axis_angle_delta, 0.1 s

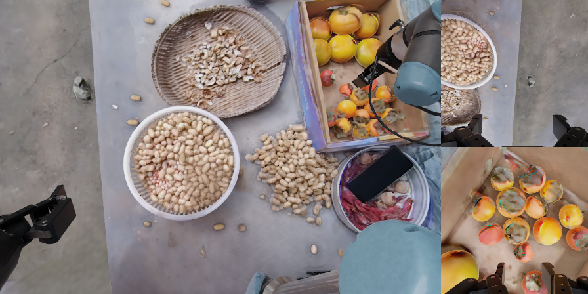R 593 -434 118, 0 1 -100, -57 82 1, 50. L 375 275 428, 48 2 -88, -2 100 1, 87. Camera 354 39 884, 13 -9 -99, -13 -99 7

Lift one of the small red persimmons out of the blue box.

right position: -0.5 0.5 -6.4; rotation: 0.00 0.00 -1.00 2.0
